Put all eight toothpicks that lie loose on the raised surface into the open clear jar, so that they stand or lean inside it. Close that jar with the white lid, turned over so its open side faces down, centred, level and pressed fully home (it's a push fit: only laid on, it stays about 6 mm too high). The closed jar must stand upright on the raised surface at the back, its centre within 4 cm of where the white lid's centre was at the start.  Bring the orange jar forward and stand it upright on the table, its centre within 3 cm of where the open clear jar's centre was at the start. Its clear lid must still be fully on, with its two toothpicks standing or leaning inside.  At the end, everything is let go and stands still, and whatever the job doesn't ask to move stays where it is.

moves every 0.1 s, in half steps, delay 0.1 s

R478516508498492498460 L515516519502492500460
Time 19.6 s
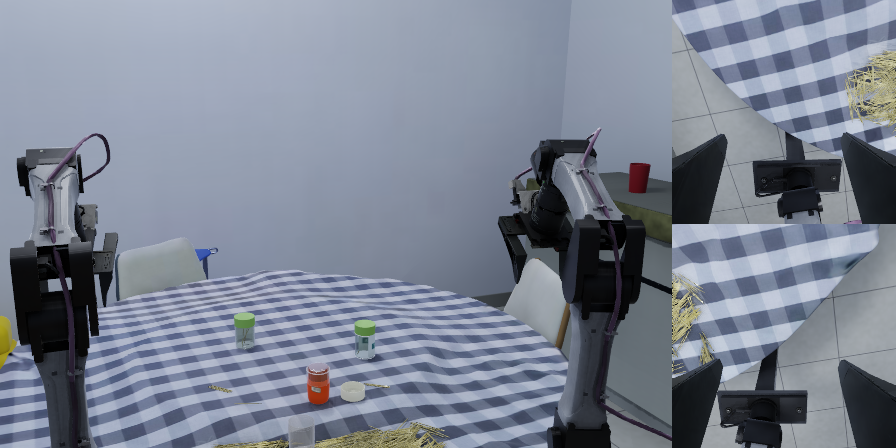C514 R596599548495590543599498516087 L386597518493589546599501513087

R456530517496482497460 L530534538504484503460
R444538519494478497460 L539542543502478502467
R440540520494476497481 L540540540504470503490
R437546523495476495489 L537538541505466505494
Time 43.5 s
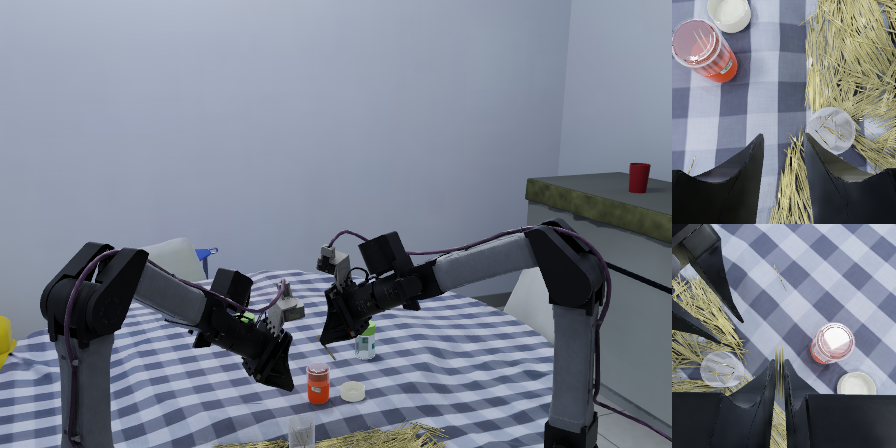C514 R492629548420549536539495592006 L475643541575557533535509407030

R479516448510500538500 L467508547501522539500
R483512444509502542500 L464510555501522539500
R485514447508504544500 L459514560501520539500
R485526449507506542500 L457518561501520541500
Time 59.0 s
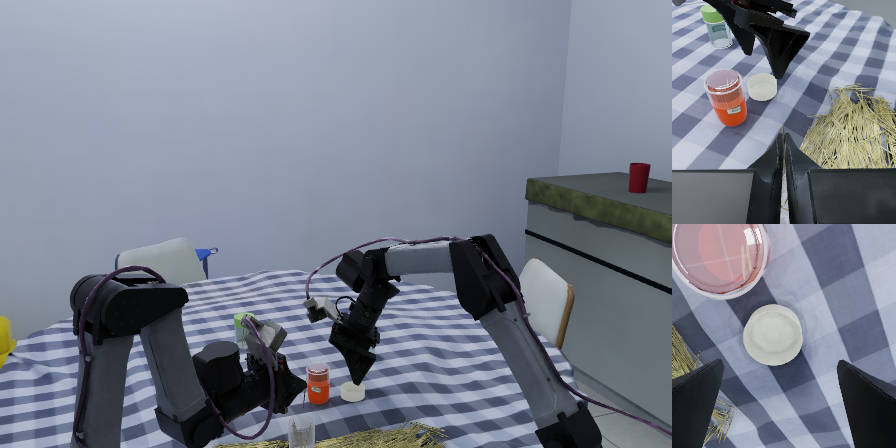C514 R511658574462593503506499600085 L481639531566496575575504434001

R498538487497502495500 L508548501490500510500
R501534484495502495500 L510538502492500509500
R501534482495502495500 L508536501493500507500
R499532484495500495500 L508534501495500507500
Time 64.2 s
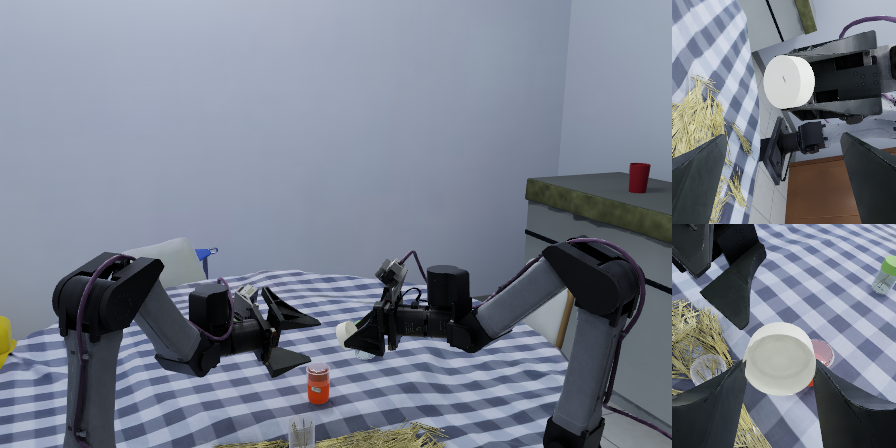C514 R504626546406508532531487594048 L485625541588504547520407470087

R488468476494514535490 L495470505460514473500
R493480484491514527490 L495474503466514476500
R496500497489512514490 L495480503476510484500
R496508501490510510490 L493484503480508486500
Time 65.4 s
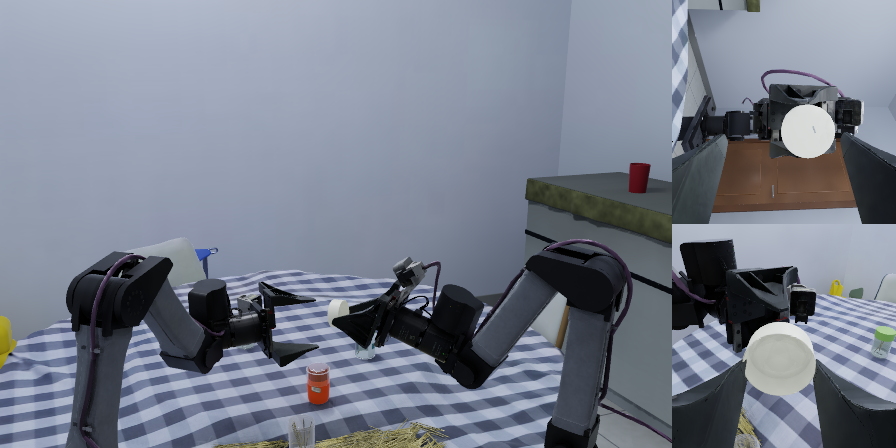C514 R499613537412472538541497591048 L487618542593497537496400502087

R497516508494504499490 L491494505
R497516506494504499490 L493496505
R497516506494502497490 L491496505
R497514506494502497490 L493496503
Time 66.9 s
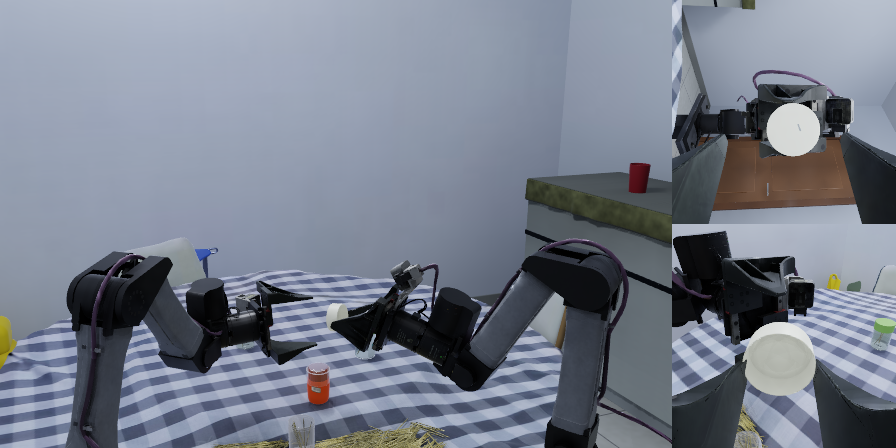C514 R499615538412474541542499591048 L486618543593496536494400503087

L534478482
L529472485
L522470488504496499500
L516470491507494497500
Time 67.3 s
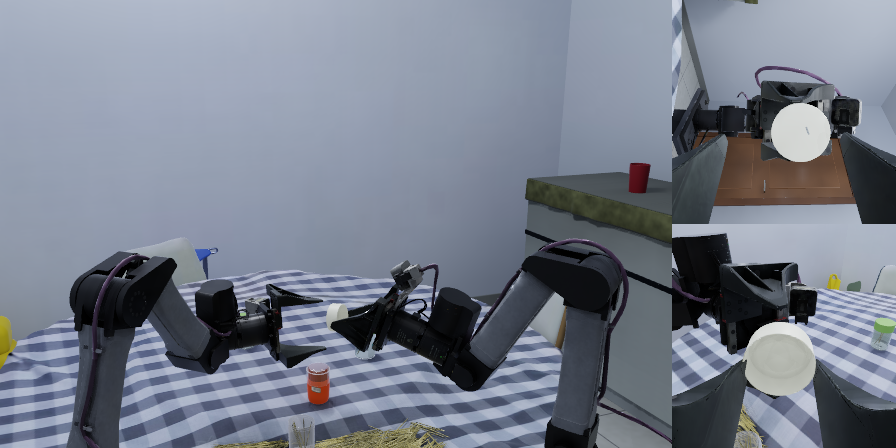C514 R499615538412474541542499591048 L491619540594498535495400506087

L514468490507494497500
L516466489509496497500
L517466485509496497500
L519466485509496497500
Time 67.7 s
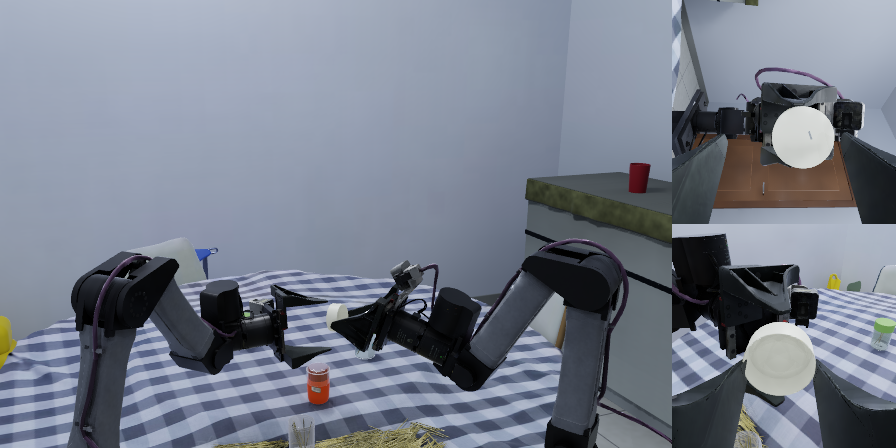C514 R499615538412474541542499591048 L493619540593498535495400507087

L512468488509496497500
L508470491507496497500
L503470492507496497500
L503470492507498497500
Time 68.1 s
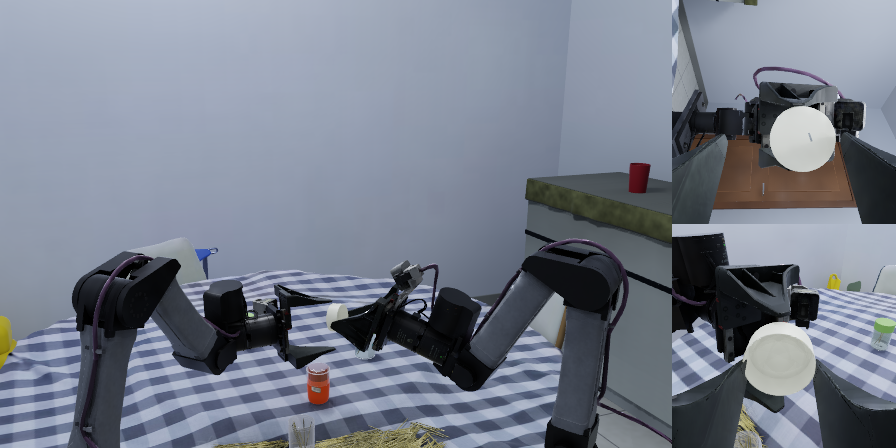C514 R499615538412474541542499591048 L494618539593498536495400506087

L503470492506498499500
L504470490506498499500
L503472492509498497500
L503484496506498499500
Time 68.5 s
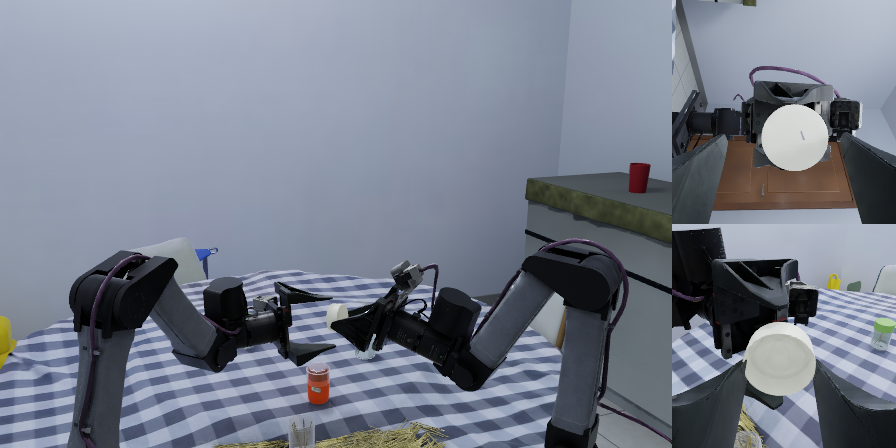C514 R499615538412474541542499591048 L495616538593497536494400505087

hold
hold
hold
hold
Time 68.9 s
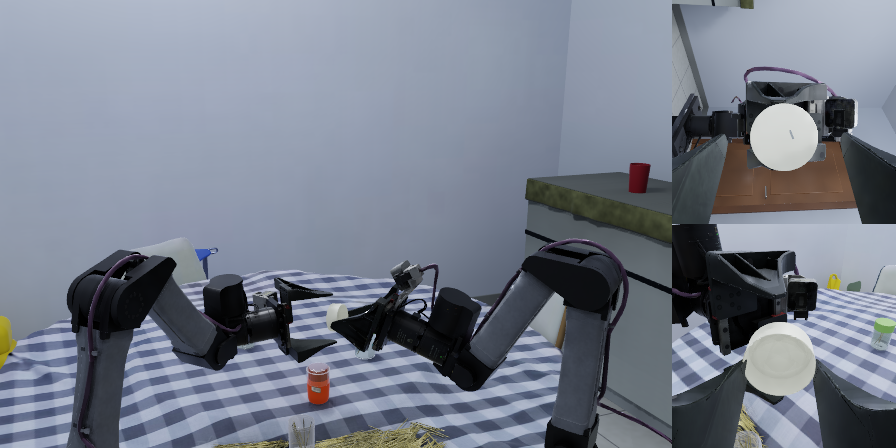C514 R499615538412474541542499591048 L495615538593496537494400503087

L500500498500500500460
L500500498500500500460
L500500498500500500460
L498500500500500500460
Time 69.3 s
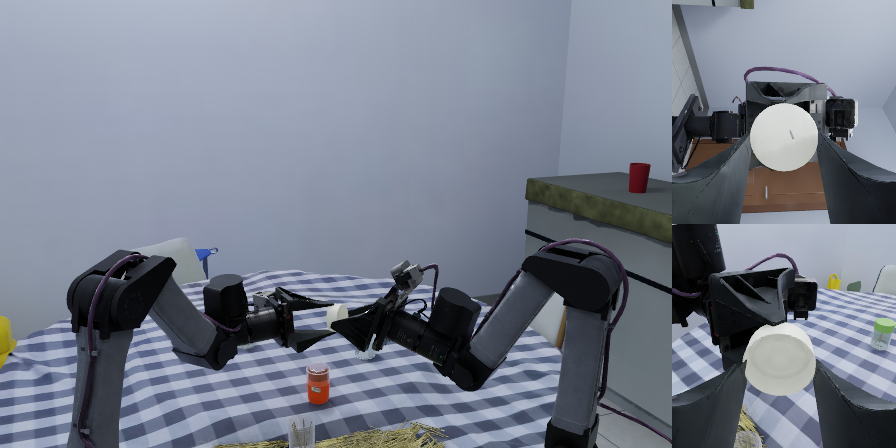C514 R499615538412474541542499591048 L495615538593496537494400503049

L498500500500500500460
L498500500500500500460
hold
hold
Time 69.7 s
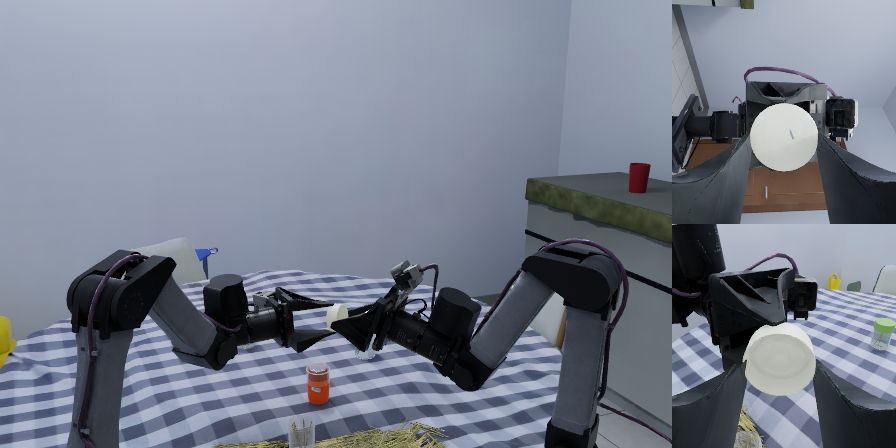C514 R499615538412474541542499591048 L495615538593496537494400503049

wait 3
R500500500500500500528
R500500500500500500528
R500500500500500500524
L500506500
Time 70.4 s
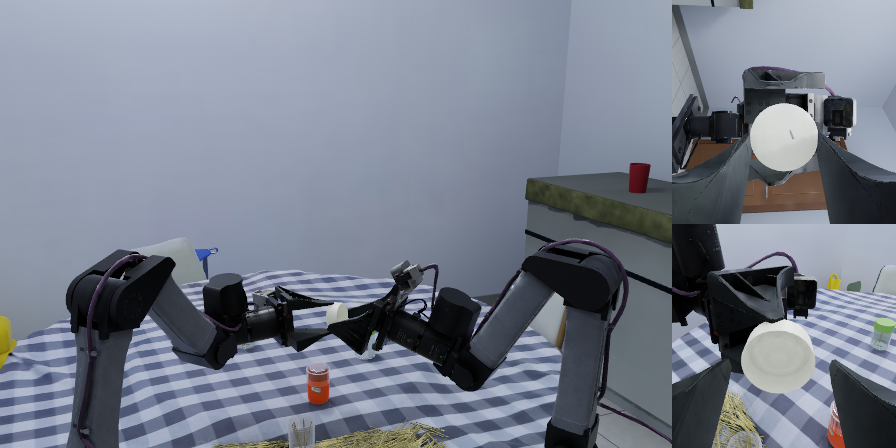C514 R499615538412474541542499591074 L495614538593495537494400502049

L500508500
L500508500
L500508500
R528502493499500496508 L479514506501502506490
R557504486495500491508 L459522513506502511490
R558496484 L461520511506504511490
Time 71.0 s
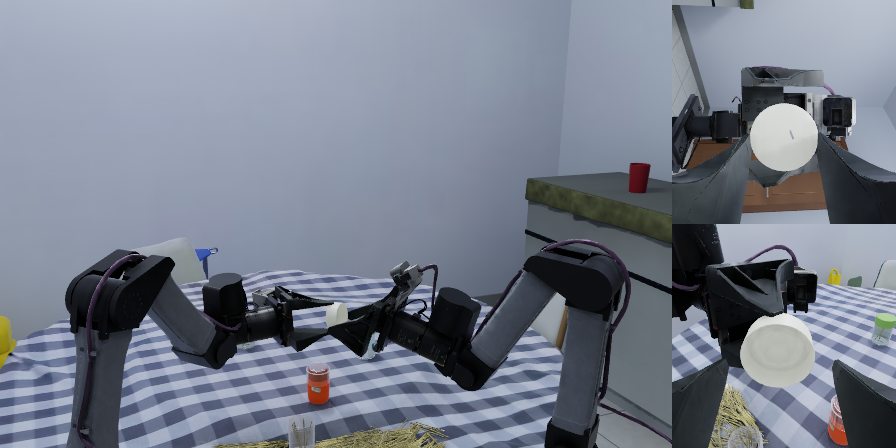C514 R501617537412477541542500591080 L494614539593496537495400502049

R555502500494498487500 L470520497515506521490
R550532515487498471500 L483526481521512530490
R555538522484496463500 L486520475533514534490
R553524522488494465500 L487514479542514536490
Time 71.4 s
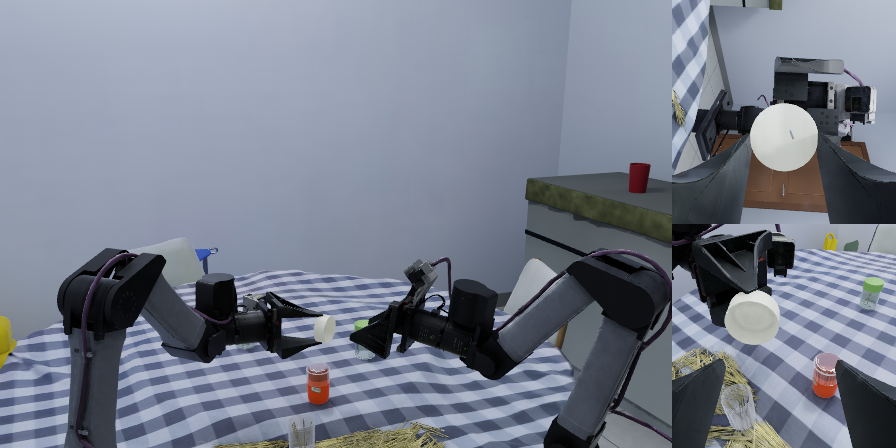C514 R511622539411495545545502589082 L488621539593509536509400502049

R544508524491492468500 L489510484546514537490
R540496529495490469500 L488506488548514537490
R540496529497488469500 L490504490550514537490
R541498534500488467500 L491506492550514537490
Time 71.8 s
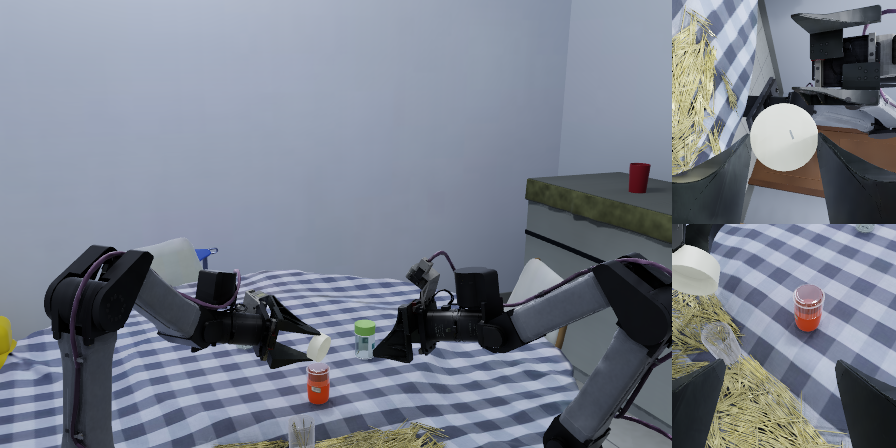C514 R522631543413524544546505589082 L486627535592525531530405489049

R541500534500488467500 L490508496550512537490
R538506539498488465500 L490510498548512539490
R539514541496488463500 L494512497548512539490
R541516546497488461500 L494512499548512539490
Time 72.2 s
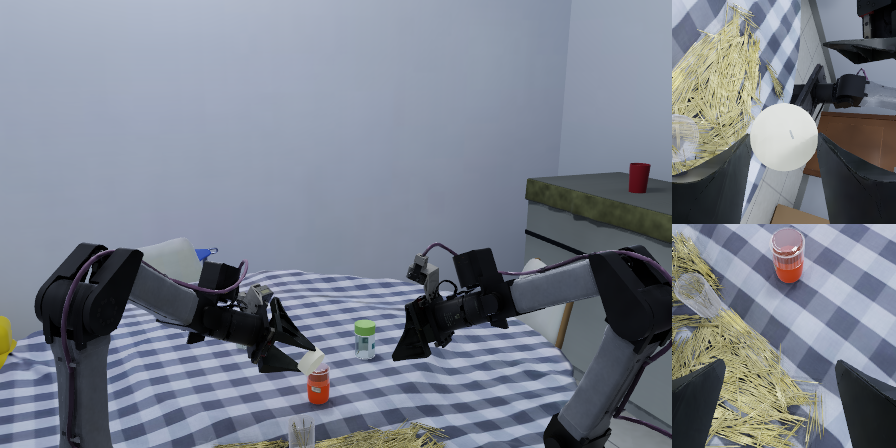C514 R532635547421548538546506589082 L483631533587539530548416473049

R542516548499488461500 L494512501546510539490
R542518552498488463500 L491514503544510540490
R545522555497490461500 L491514505544508540490
R549526557497492459500 L491514505544508540490
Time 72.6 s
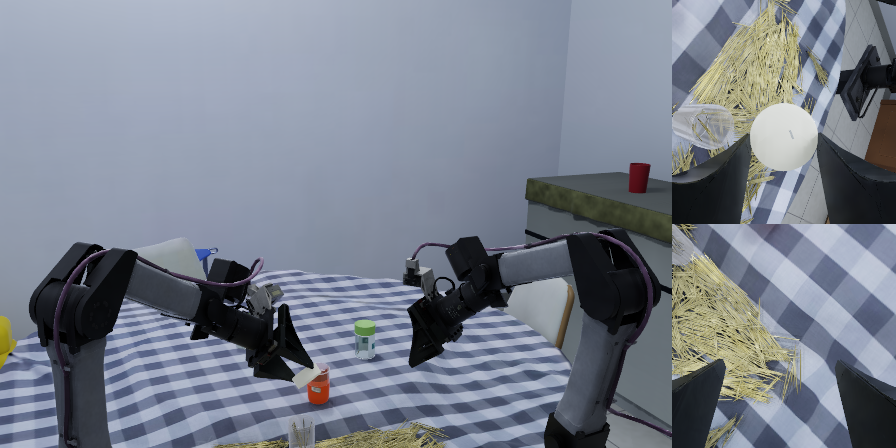C514 R541640552433569527543506590082 L481635530579552533561434456049

R534514547505494472500 L492504509534506528490
R518504536511496486500 L490508508531506530490
R506494521509496494500 L489514504531504534490
R503494515507498497500 L490516498534506538490
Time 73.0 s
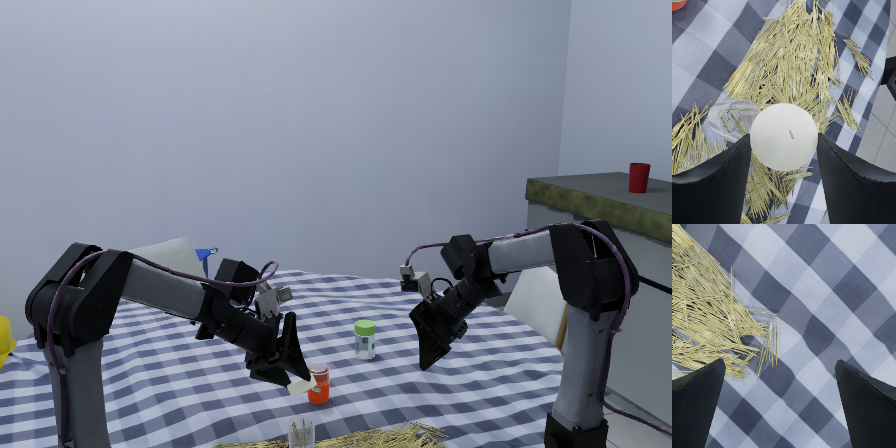C514 R546643557443578524542502591082 L479638529571560537569453445049

R502494514 L488518498535506541490
R500496512 L484522501533506540490
R500496512 L480526498528504537490
R501498508 L478528498522502534490
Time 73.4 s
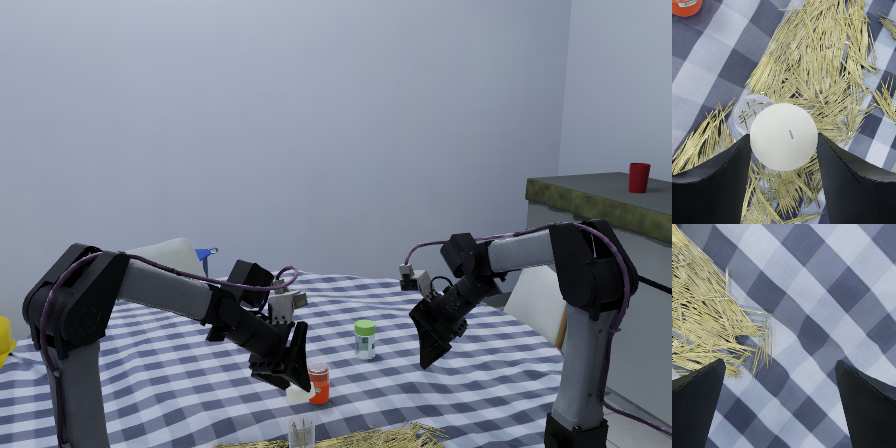C514 R546642558443579525541500591082 L479640528562565544572475435049

R501498504 L480524498514500525490
L482524497512500522490
L483524493512500522490
L486528487512502524490
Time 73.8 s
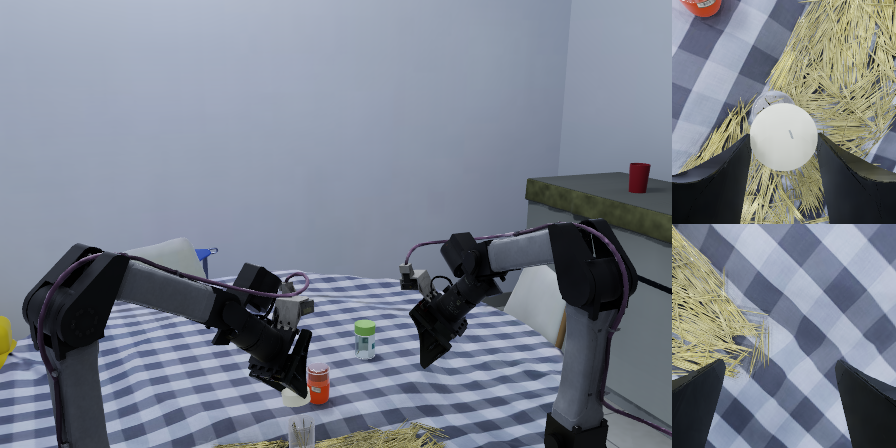C514 R546642558444579525541500591082 L478642528554568549573490433049

L486526489514502525490
L485520493509500520490
L487514496506498513490
L488510498503498509490
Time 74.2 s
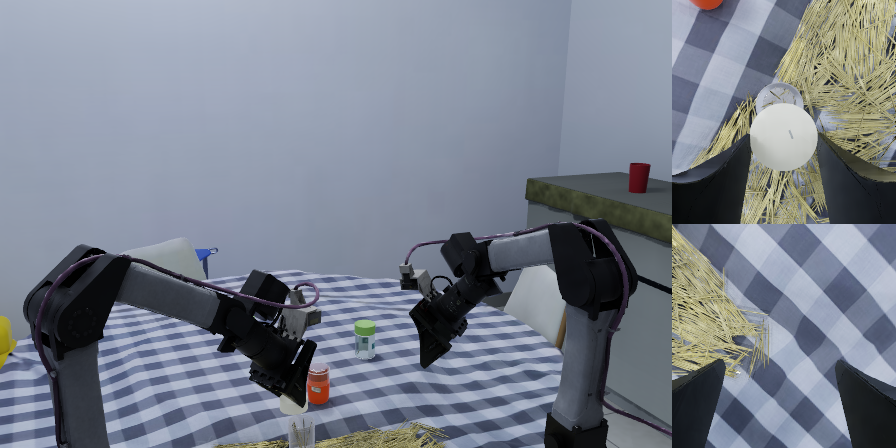C514 R546642558444579525541500591082 L477644527549570552572501431049

L493510495
L495510495
L495510493
L495510493
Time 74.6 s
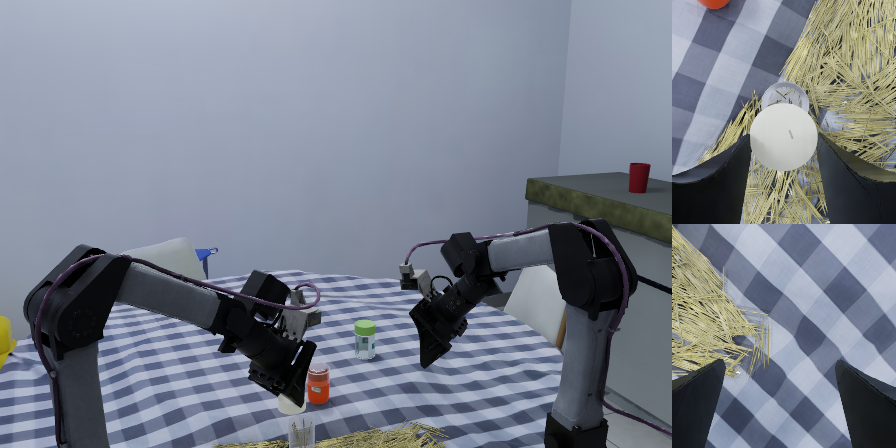C514 R546642558444579525541500591082 L477644527547570554573503431049

L497506495
hold
hold
hold
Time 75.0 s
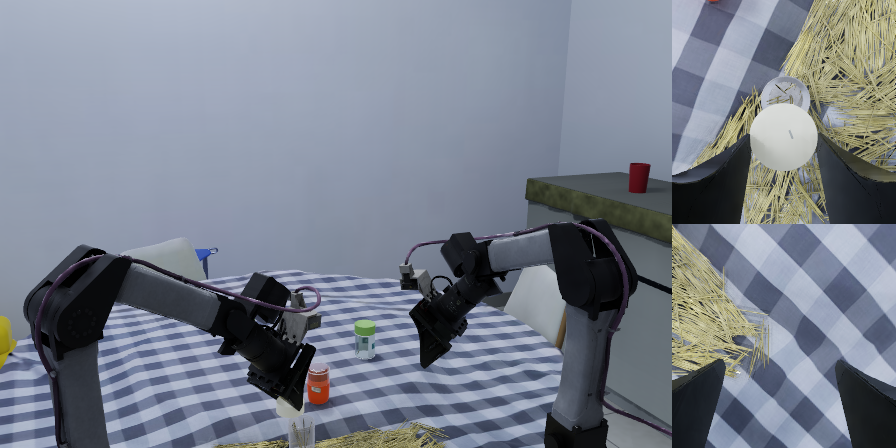C514 R546642558444579525541500591082 L476645526546571553573504432049

L509502508502500498490
L516502513503500496490
L519504518505500495490
L519510518
L516516515
L514524513
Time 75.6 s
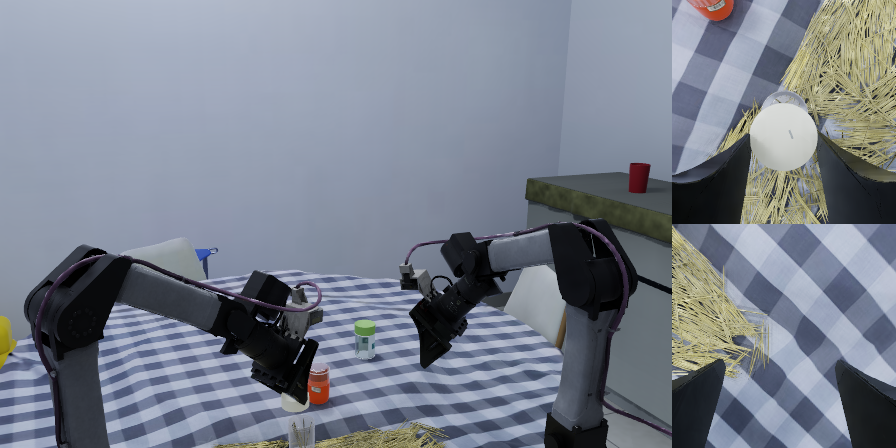C514 R546642558444579526541500591082 L478643528548568555573504432049

L516522515500500500490
L517520517
L514520515
L508522510
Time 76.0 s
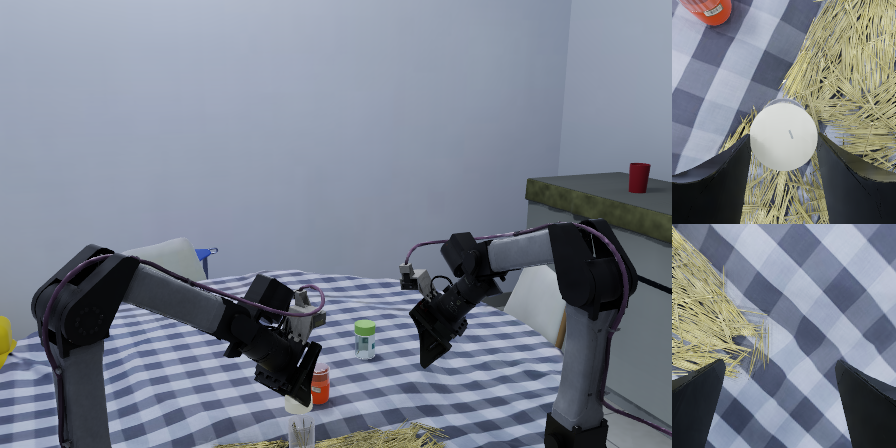C514 R546642558444579526541500591082 L479645529549567556573504432049

L507516507
L507514507
L507514507
L505510507
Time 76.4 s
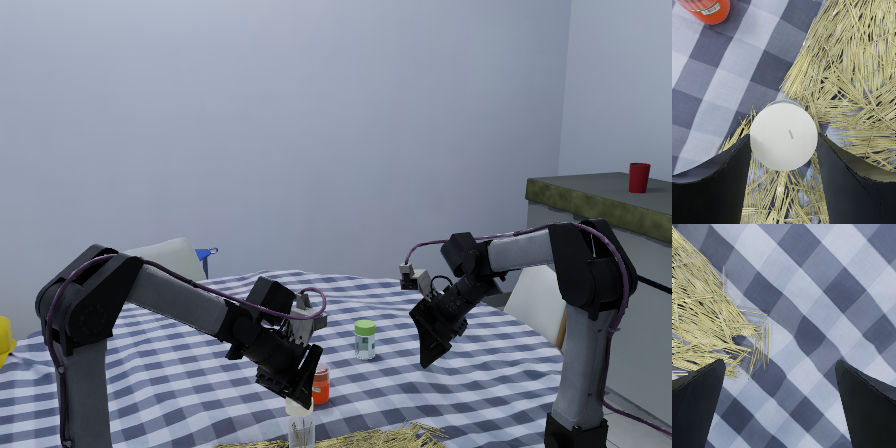C514 R546642558444579526541500591082 L480647530548568555573504431049

L505502505
L505496505
L505492505
L505492505
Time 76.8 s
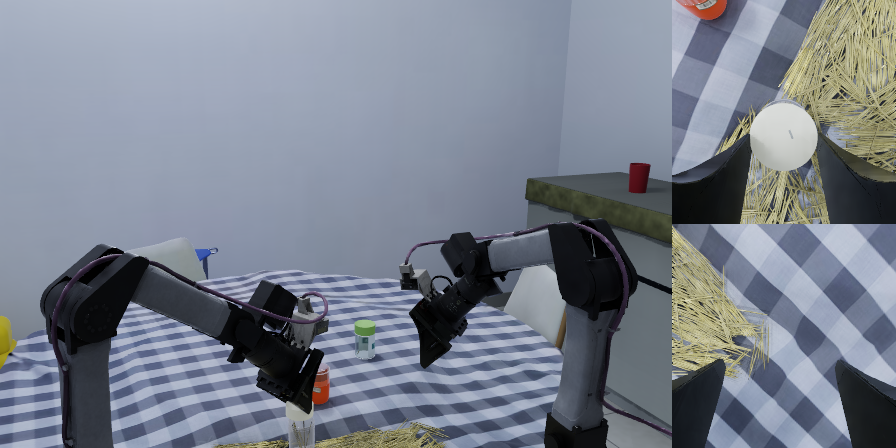C514 R546642558444579526541500591082 L480648530548569555573504431049

L503492505
L504494503
hold
hold
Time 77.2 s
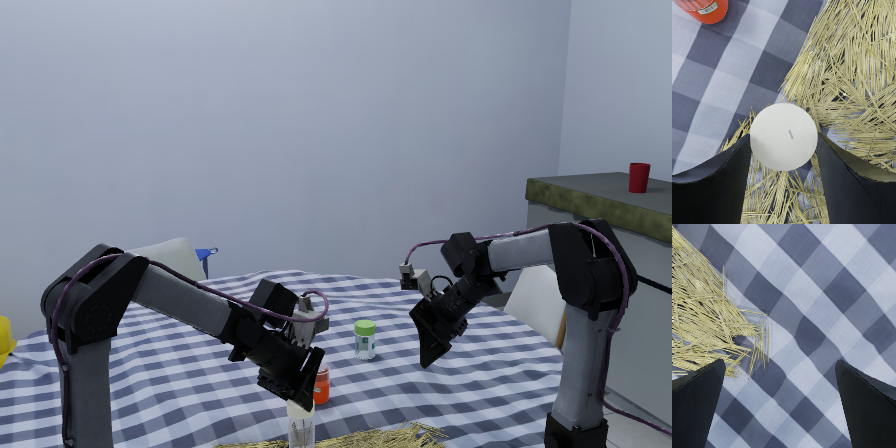C514 R546642558444579526541500591082 L480648530548568555573504431049

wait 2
L500510500498500500490
L498520500495500503490
L496530497493500505490
L495534495493500507490
L495532495493500505490
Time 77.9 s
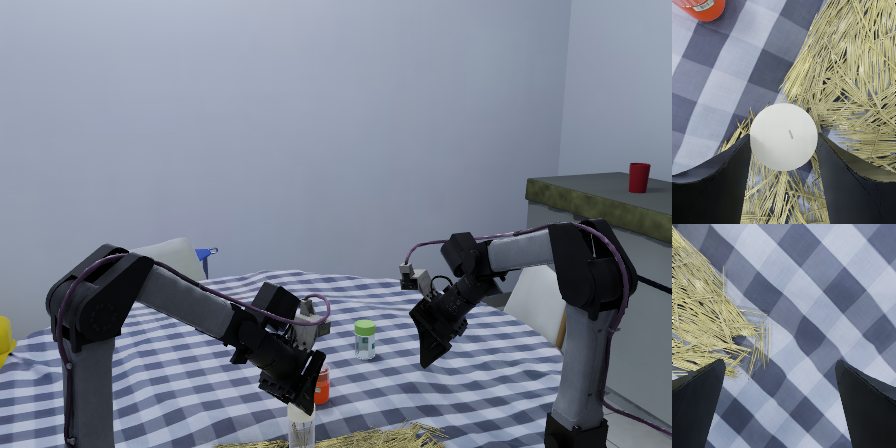C514 R546642558444579526541500591082 L481650530547570554573504431049

L495532495493500505490
L495526495493500505490
L491524492
L490522490
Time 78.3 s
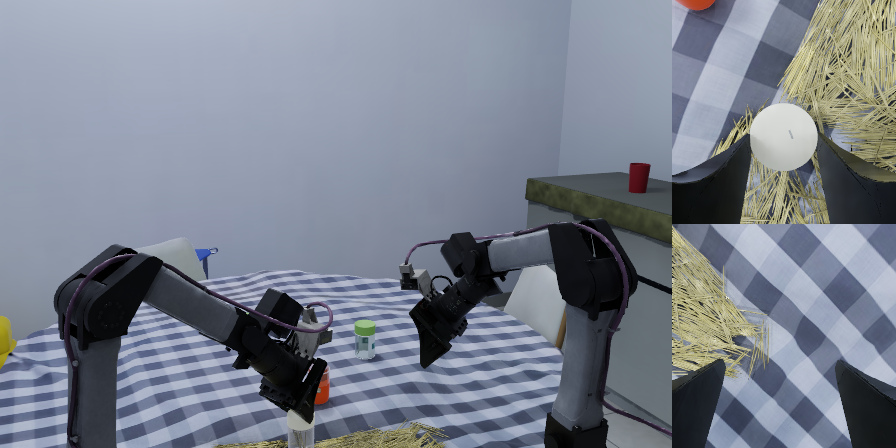C514 R546642558444579526541500591082 L481654530546572553573504431049

L488528488
L483534483
L478542478493500505490
L476544475493500505490
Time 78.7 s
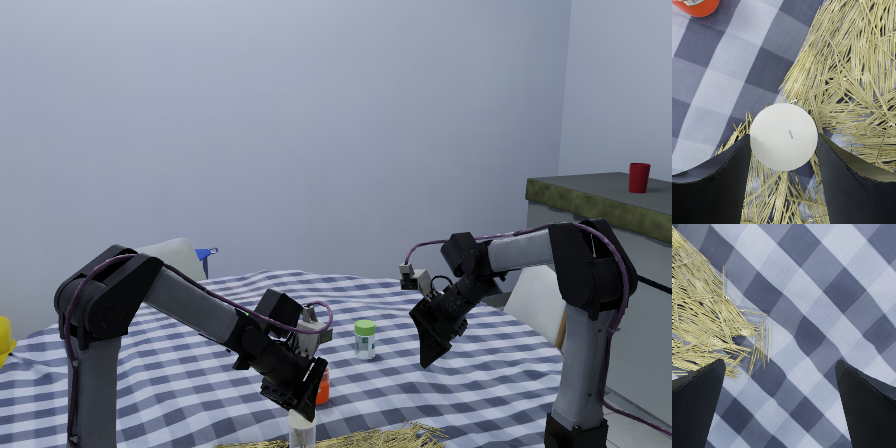C514 R546642558444579526541500591082 L481654531547570554573504431049

L476542475493500507490
L476538475491500506490
L479532478491500506490
L479532478493500507490
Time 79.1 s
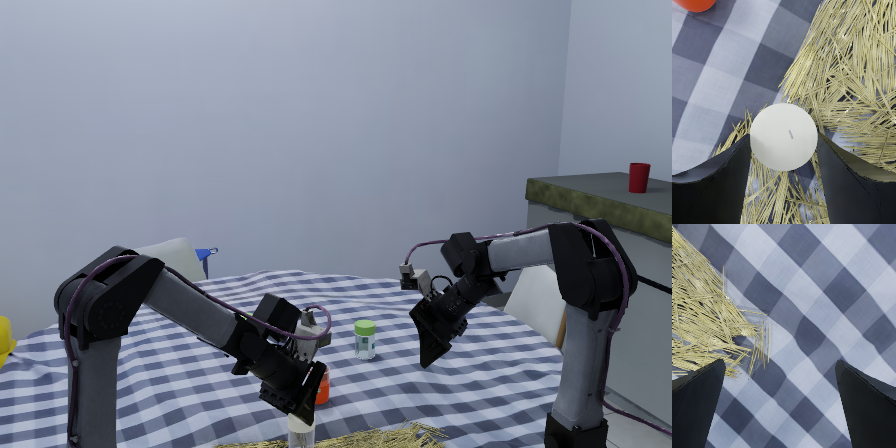C514 R546642558444579526541500591082 L481655531547570554573504431049

L479532478493500507490
L479532478491500506490
L479532478491500506490
L479532478491500506490
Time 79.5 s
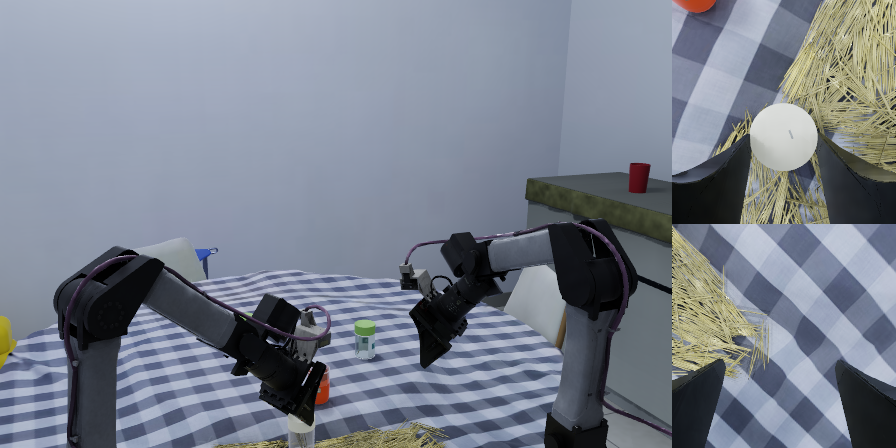C514 R546642558444579526541500591082 L481655531547569554573504431049

L481530480491500506490
L481530480491500506490
L481530480491500506490
L490504488493500505490
L498478498493500505490
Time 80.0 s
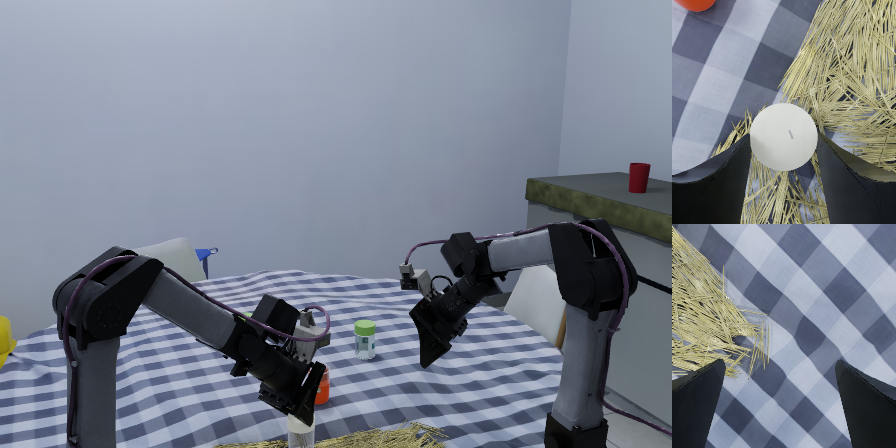C514 R546642558444579526541500591082 L481655530547569554573504431049

L517442517503498496490
L536412537512498488490
L558410561515496484490
L569426571510496490490
